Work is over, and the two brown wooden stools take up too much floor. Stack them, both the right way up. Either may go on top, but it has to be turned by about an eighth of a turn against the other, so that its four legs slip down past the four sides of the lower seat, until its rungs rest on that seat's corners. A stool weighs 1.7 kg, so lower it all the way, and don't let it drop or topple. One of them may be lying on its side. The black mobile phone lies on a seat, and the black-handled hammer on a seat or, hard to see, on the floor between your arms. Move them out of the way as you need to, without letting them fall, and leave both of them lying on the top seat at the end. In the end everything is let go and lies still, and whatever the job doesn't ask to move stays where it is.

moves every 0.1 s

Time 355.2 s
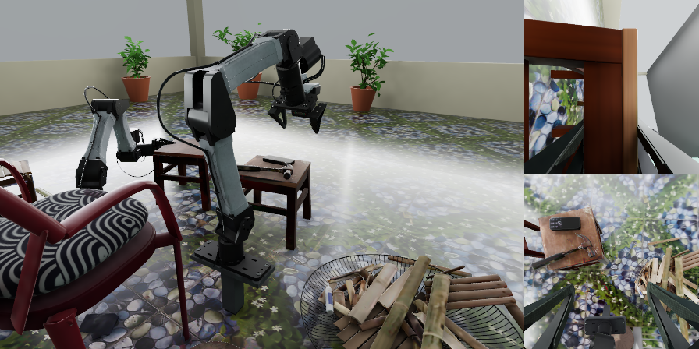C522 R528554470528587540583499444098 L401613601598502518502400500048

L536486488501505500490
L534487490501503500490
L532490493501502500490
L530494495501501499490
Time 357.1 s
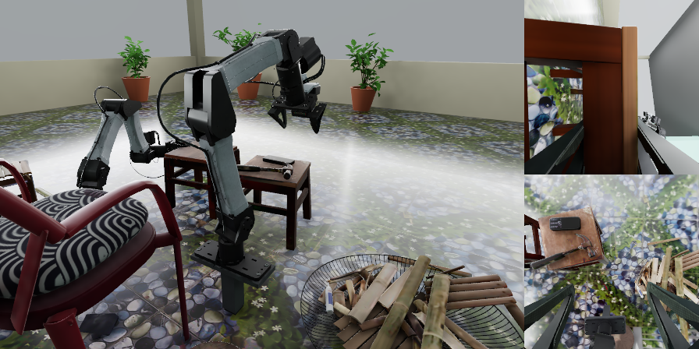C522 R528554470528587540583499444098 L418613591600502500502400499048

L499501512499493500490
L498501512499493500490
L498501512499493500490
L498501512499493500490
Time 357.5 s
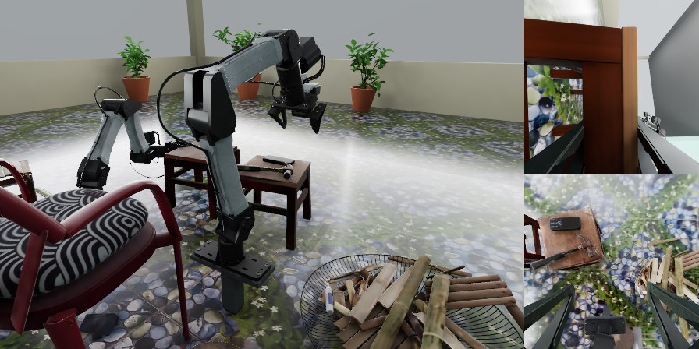C522 R528554470528587540583499444098 L418613591600502500502400499048

L498501512499493500490
L498501512499493500490
L498501512499493500490
L499500507500496500540
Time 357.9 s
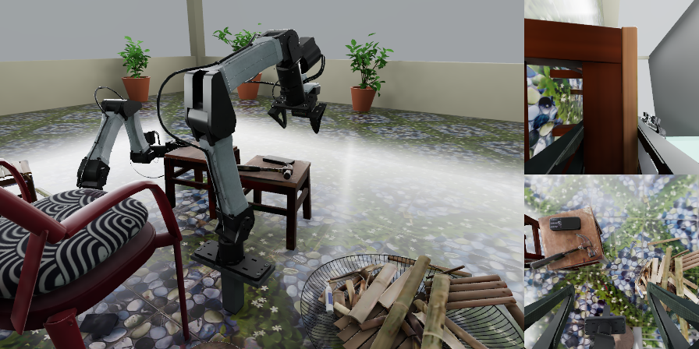C522 R528554470528587540583499444098 L418613592600502501502400499050

L499500503500499500540
L494499503500498500540
L485495504503498500508
L472492507505496500500
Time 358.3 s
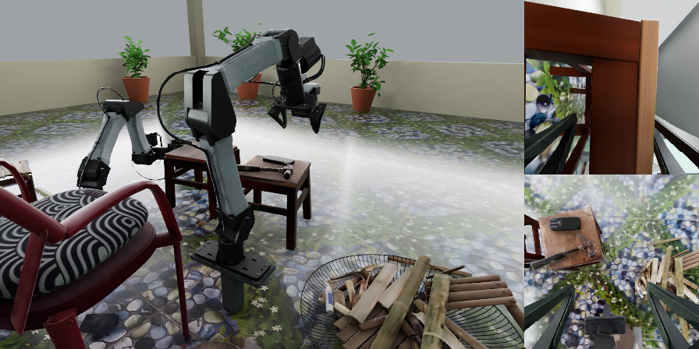C522 R528554470528587540583499444098 L420615591600502501502400504093

L461491508506494500500
L451491509506491500500
L448488509508490500500
L458485506509492500500
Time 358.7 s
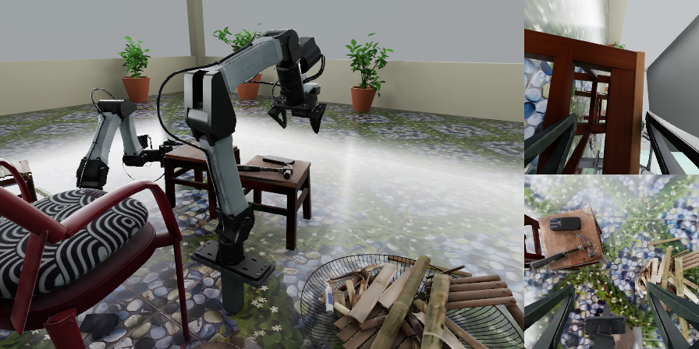C522 R528554470528587540583499444098 L408618594599503512502401510093

L467482504511495500500
L480479501512498500500
L486478500512500500500
L489478500512501500500
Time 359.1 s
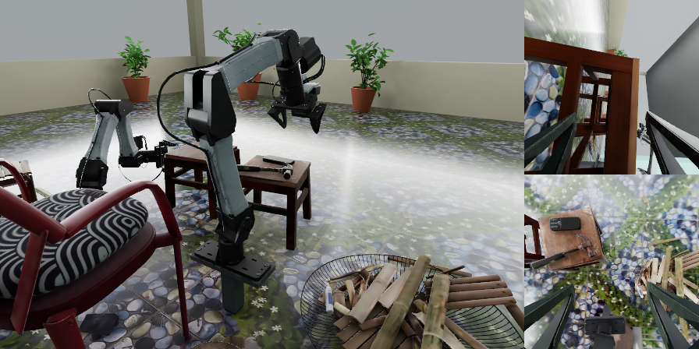C522 R528554470528587540583499444098 L404618594599503515502400510093

L489479500511501500500
L489479500511500500500
L489480501511500500500
L491482501509500500500
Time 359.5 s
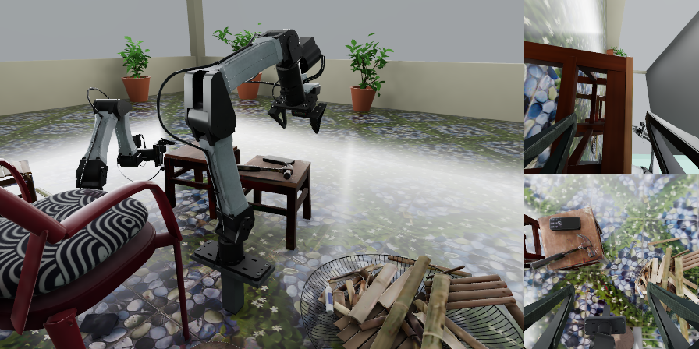C522 R528554470528587540583499444098 L402615594599502516501400505093

L494487500507500501500
L498494499504501501500
hold
L500504500
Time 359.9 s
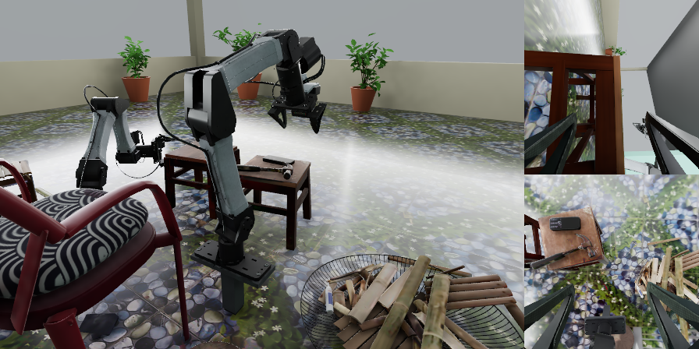C522 R528554470528587540583499444098 L401612594599502515502400498093

L500505501
L500504501
L500503501
L500502501
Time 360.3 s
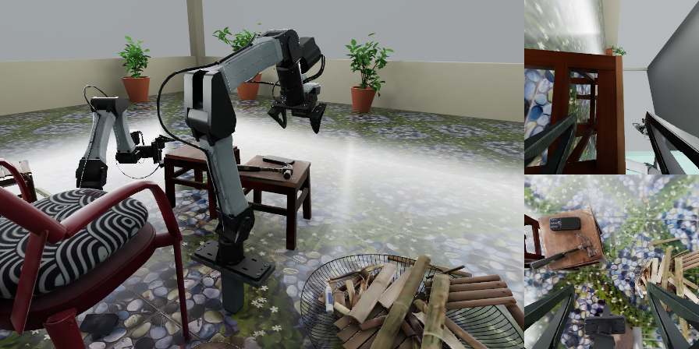C522 R528554470528587540583499444098 L401613594599502514502400500093

hold
hold
hold
R503500505502501497464
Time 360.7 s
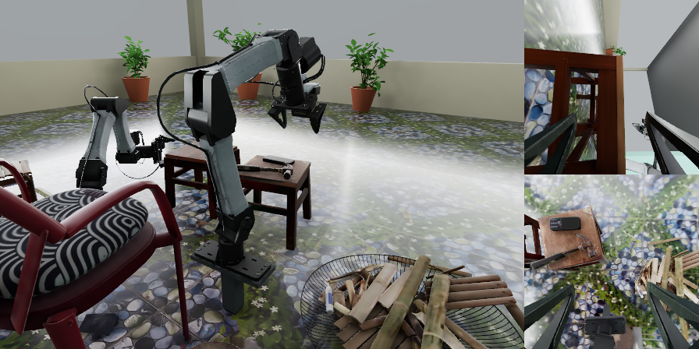C522 R528554470528587541583499444090 L401613594599502514502400500093

R505500509504502493464
R501505518506502488480
R496507523509503484500
R486513531513502481500
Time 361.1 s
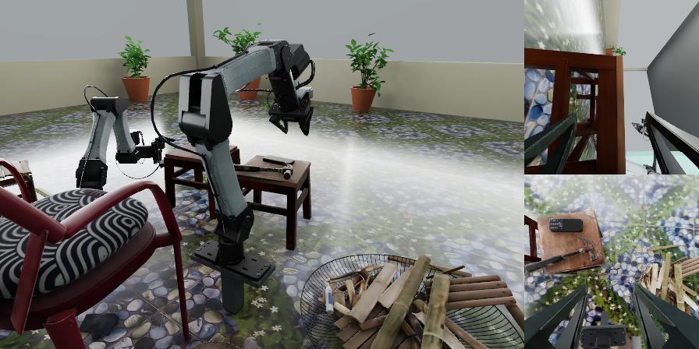C522 R524559475534583544584493447063 L401613594599502514502400500093

R481517536518503479500
R473524540521502480500
R469527542524502481500
R466528541528503485500
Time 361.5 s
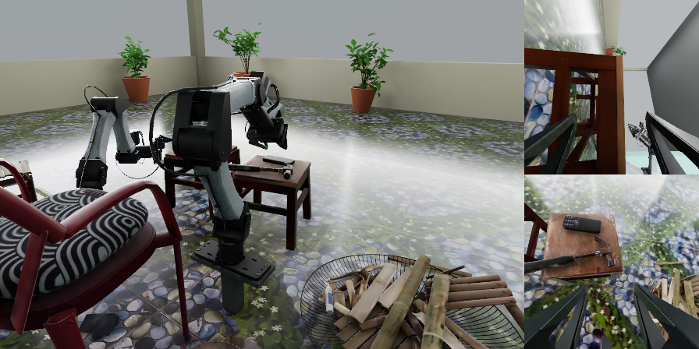C522 R509575485542571556587484454063 L401613594599502514502400500093

R463528539531503488500
R462526535534503493500
R460524532536503497500
R461521527536503501500
